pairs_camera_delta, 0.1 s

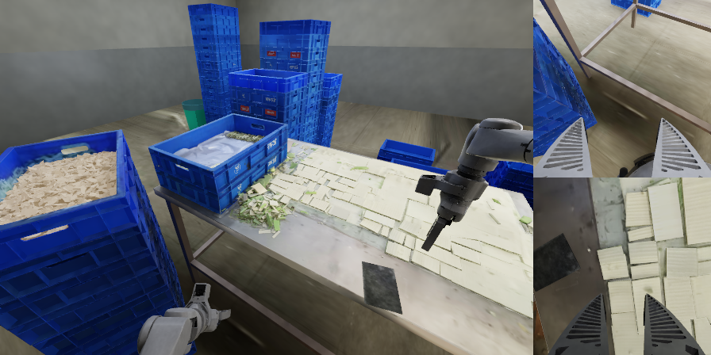R 519 201 687, -7 87 48, 69 -30 65, 67. L -201 495 788, 0 45 89, 100 2 -1, 119. Base. Camera 624, 0 -84 -55

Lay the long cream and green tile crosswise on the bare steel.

R: position x=+0 y=+0 z=+0 grip=-1 | L: position x=+0 y=+0 z=+0 grip=-1 | base forward=+9 left=-5 turn_left=+1.0
